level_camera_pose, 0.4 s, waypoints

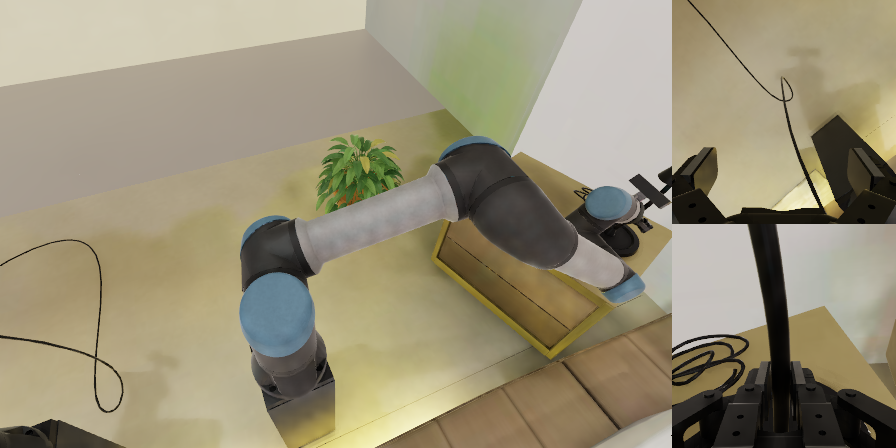R 824 684 655, 77 52 37, 35 14 -93, 13. L -684 401 372, 2 100 2, 95 -1 -31, 85. Camera 1152, 0 74 67, 100 0 0
R706671414577552537535514407013 L329600343502600502595499469085

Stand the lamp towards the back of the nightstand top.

R706671413577552537535514407026
